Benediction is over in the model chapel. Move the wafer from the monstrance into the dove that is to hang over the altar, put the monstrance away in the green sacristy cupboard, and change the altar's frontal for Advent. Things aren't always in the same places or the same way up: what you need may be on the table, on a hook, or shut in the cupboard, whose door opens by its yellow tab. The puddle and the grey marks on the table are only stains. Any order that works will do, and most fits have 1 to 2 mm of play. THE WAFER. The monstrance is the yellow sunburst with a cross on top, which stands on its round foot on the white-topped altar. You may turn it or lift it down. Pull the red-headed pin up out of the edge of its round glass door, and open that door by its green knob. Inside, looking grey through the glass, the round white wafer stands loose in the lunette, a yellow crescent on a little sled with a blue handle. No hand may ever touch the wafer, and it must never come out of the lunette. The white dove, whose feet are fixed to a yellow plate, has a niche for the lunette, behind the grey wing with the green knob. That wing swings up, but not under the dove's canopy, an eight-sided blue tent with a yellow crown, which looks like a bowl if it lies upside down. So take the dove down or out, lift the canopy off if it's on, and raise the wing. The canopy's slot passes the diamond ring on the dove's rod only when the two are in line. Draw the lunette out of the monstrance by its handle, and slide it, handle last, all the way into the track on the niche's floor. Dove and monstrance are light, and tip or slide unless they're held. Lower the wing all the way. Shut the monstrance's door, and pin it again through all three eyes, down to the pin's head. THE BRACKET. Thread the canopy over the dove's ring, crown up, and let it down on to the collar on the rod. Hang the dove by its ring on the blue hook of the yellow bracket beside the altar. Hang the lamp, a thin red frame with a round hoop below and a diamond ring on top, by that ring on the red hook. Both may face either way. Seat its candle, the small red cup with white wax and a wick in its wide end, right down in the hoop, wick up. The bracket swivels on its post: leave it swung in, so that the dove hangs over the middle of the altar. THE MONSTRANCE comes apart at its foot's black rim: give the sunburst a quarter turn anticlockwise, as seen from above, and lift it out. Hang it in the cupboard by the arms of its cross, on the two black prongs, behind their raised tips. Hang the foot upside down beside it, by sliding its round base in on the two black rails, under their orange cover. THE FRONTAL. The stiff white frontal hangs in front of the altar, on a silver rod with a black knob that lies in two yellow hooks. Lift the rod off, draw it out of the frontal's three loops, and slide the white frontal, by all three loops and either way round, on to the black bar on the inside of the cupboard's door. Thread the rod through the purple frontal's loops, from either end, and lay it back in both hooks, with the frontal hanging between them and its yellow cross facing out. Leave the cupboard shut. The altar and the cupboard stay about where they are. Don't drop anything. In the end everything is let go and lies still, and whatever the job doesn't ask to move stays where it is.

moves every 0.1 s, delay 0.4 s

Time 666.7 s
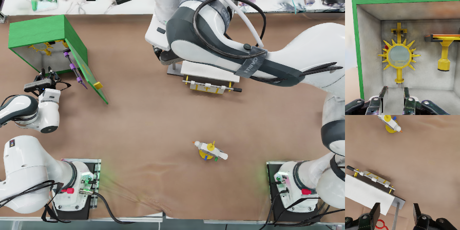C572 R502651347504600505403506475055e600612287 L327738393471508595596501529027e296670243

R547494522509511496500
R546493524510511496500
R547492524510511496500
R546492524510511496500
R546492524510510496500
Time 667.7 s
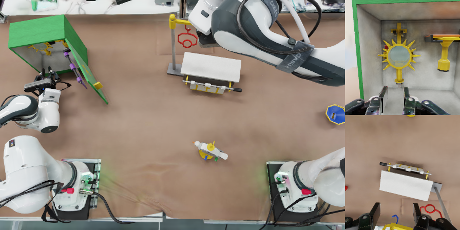C572 R536646361516597516401516503055e618601277 L327737393471508595596501529027e296670242

R541497523510510496500
R542501523510510496500
R542504524510510496500
R538505522510509496500
R538509521510509496500
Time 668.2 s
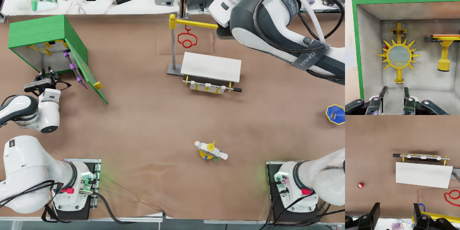C572 R553645368523595521403519517055e624599273 L327737393471508595596501529027e296670242

R538512521511510495500
R534512519510509495500
R534517519510509495500
R533520519510509496500
R531520519510508496500
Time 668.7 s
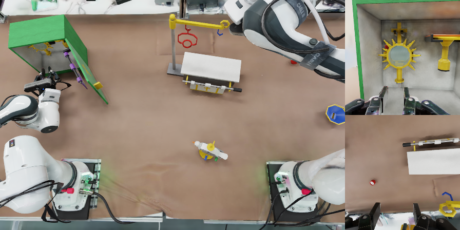C572 R567648375529593524407521530055e628598270 L327738393471508595596501529027e296670242

R531523519510508496500
R530524518510508496500
R528525518510508496500
R528526518510508496500
R528527518510508495500
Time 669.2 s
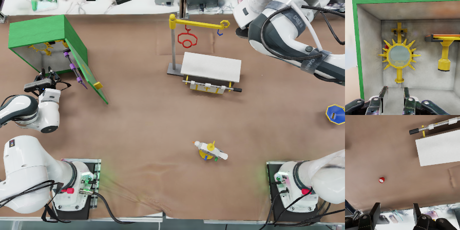C572 R581658381538589527414523545055e630597268 L327738393471508595596501529027e296670242

R527528519510508495500
R526529520510508495500
R525530522510508496500
R524531524509508496500
R523532526509508495500
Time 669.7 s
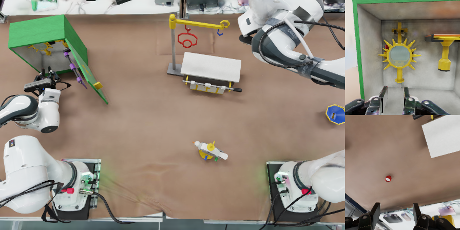C572 R593671385545585528421523557055e631597268 L327738393471508595596501529027e296670242

R522533527509507495500
R521534528509507495500
R521535528509507495500
R522535529509508495500
R521535529509508495500
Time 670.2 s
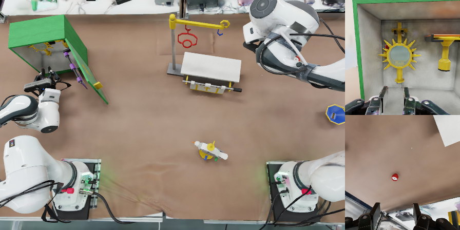C572 R605684388552580529430521568055e632597270 L327738393471508595596501529027e296670242

R521535530509507495500
R521536530508507495500
R521536530508507495500
R521536530508507495500
R521536531509507495500
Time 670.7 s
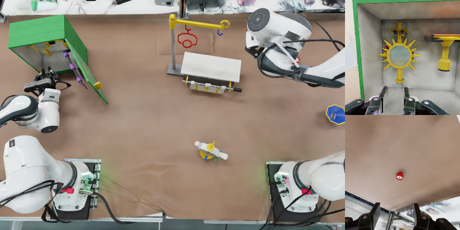C572 R616698393560575528440518578055e630599277 L327738393471508595596501529027e296670242

R521536532509507495500
R521536533509507495500
R521536535509507495500
R520535536509507495500
R520536537509507495500
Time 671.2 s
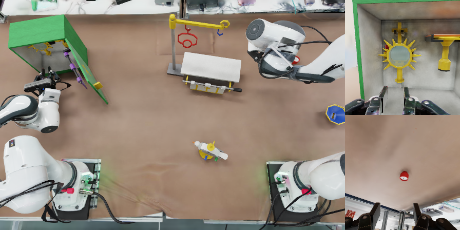C572 R627712397566571525452515586055e627602287 L327738393471508595596501529027e296670242

R520537538509507495500
R521537538509506494500e479533542
R521538539509506494500e479535542
R522538539509506494500
R519536538509505493500
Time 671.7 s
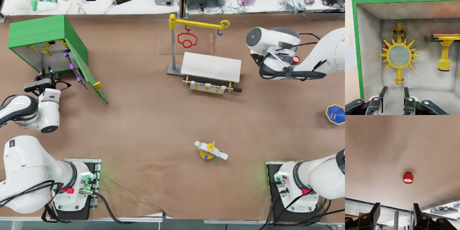C572 R637726400572566521464510593055e624608298 L327738393471508595596501529027e296670243

R510525534507502494500
R509521533506501494500
R508517532506500495500
R509515531506499496500
R509515529506499496500
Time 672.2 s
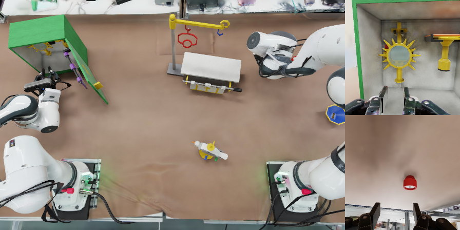C572 R648740405577562515476505597055e621616309 L327738393471508595596501529027e296670243

R506511527505498496500
R505510526504497496500
R503508525503496497500
R503507525503496497500
R504507524503496497500
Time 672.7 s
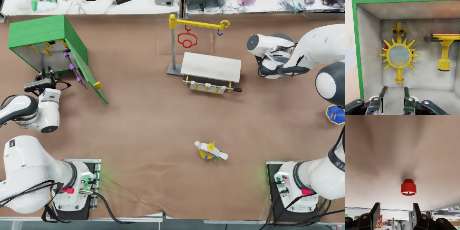C572 R653746408579560514481502598055e619622315 L327738393471508595596501529027e296670243

R505507524503496497500
R505508524503496497500
R503507524503496497500
R500505524504496497500
R498504524504495497500
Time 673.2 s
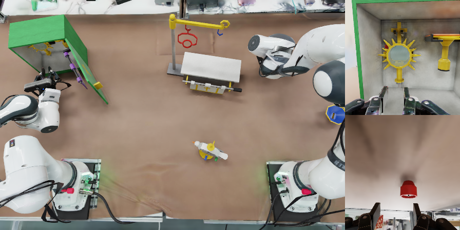C572 R656748409579560513482502598055e620624317 L327738393471508595596501529027e296670243

R496503523503495497500
R496502522503495497500
R496502522503496497500
R496502522503496497500
R496502522503496497500
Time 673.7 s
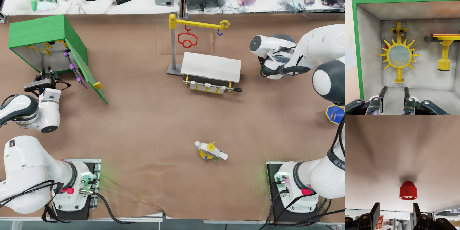C572 R658750409579560513482502598055e620625318 L327738393471508595596501529027e296670243

R496502521503496497500
R496502521503496497500
R496502519503496498500
R497502516502497498500
R497501515502497498500
R497500514502497498500
R497500514502497498500
R498500514502497498500
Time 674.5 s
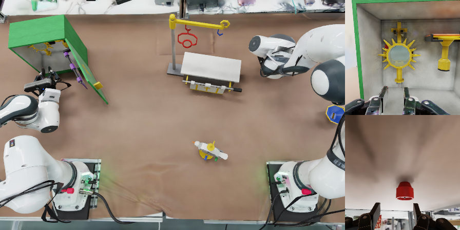C572 R658750411579559515481501598055e620626318 L327738393471508595596501529027e296670243

R498500514502497498500
R497500514502497498500
R497500514502497498500
R497500514502497498500
R497500514502497498500
R497500514502497498500
R498501512502498498500
R498501508
R499501505
R499499502
R499498501
R499498501
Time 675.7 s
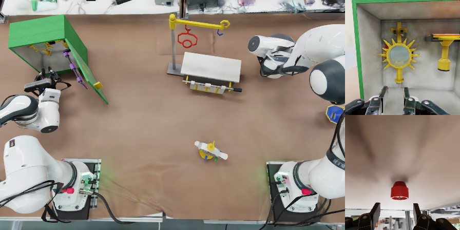C572 R658750414580558517479500598055e619627319 L327738393471508595596501529027e296670243

R499498500
R500498500
R500498500
R500498500
R499498500
R499498500
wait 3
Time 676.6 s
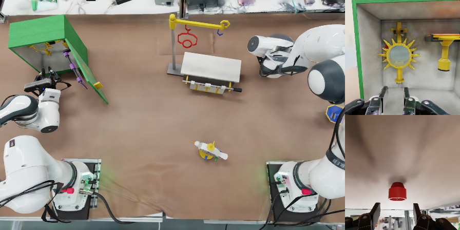C572 R658751415580558517479500598055e619628320 L327738393471508595596501529027e296670243

hold
R508504500
R516509501
R521514502
R523517502499501501500
R518516502
R515514503
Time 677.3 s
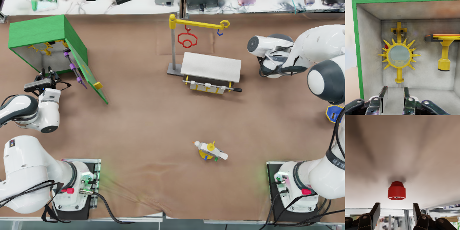C572 R658751415580557518479500598055e619628320 L327738393471508595596501529027e296670243

R512511505
R510509505
R507507504
R507507504
R507508503
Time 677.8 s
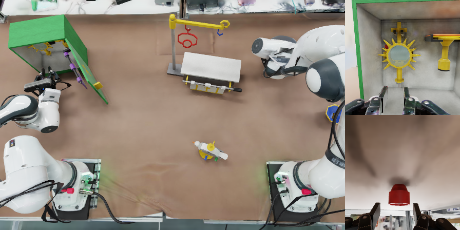C572 R665755415581557517480500598055e620630322 L327738393471508595596501529027e296670243

R508509503
R509509503
R507508503
R505506503
R502504503
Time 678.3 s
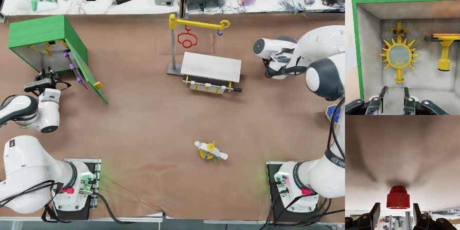C572 R668757416581557517479500598055e621632323 L327738393471508595596501529027e296670243

R501503503
R501503502
R501503502
R501503501
R501503501
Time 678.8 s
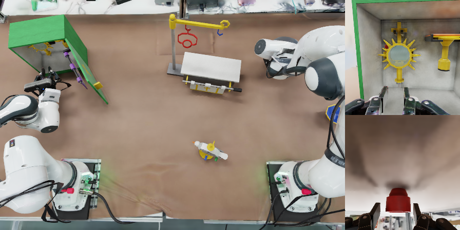C572 R669758416581557517479500598055e621633324 L327738393471508595596501529027e296670243

R501503501
R501503501
R501503501
R501503501
R501503501
R500502501
hold
R498501500
R497501500
R498501500
hold
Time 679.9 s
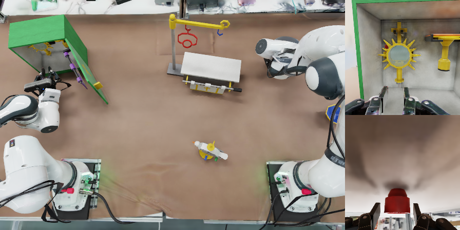C572 R670758417580557517480500598055e622633324 L327738393471508595596501529027e296670243

hold
hold
R499500500500500500460
R499500500500500500460
R500499499500500500460
R500499499500501500461
